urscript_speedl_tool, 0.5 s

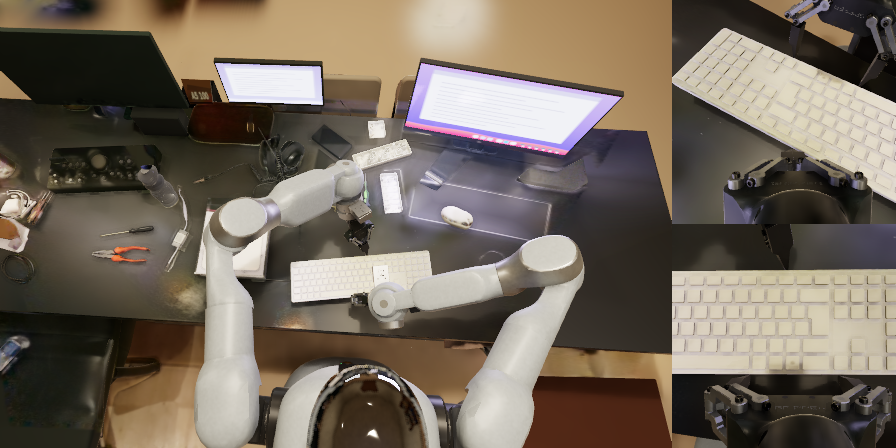R 110 1233 251, -1 97 24, 100 0 8, 102. L 89 1216 384, 26 88 -40, -84 0 -54, 0. Camera 1282, 0 93 37, 100 1 0

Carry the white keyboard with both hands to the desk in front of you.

speedl(in_tool([-0.028, -0.040, 0.066, -0.06, 0.00, 0.22]), a=5) # right
rq_move(0) # right
speedl(in_tool([-0.036, 0.017, 0.061, -0.06, -0.02, 0.09]), a=5) # left
rq_move(255) # left
